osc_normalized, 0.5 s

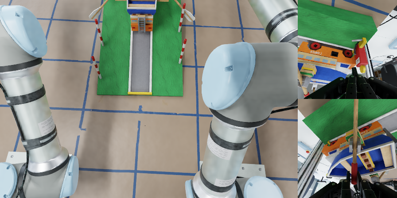R 768 -40 291, 37 51 -78, -89 44 -13, 17. L 855 196 238, 26 -70 -66, 95 31 4, 0. Camera -4 -44 900, 39 1 -92, 5 -100 1

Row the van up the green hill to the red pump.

[0.000, 0.000, 0.000, 0.000, 0.000, 0.000, 0.60, 0.109, 0.050, -0.129, -0.038, 0.005, -0.021, 0.99]
